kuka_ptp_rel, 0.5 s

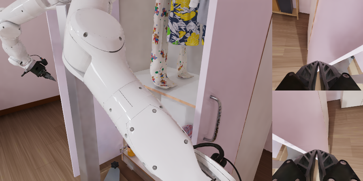R joints -136 -46 122 -42 37 -13 70, 57 -578 56, 65 29 -70, 16 -96 -24, 0. L joints 148 -58 -129 -57 -38 -13 -63, 5 543 55, 68 -22 -70, -5 -97 25, 0. Camera -301 -763 491, 56 73 -38, 79 -61 0

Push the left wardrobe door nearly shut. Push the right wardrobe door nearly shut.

R: PTP_REL {A1 -1.36, A2 -1.33, A3 -1.42, A4 -9.89, A5 -1.65, A6 2.23, A7 -3.33}
R: GRIP(0.6)
L: PTP_REL {A1 -1.35, A2 0.52, A3 2.59, A4 -5.45, A5 2.25, A6 -0.24, A7 0.88}
L: GRIP(0.1)
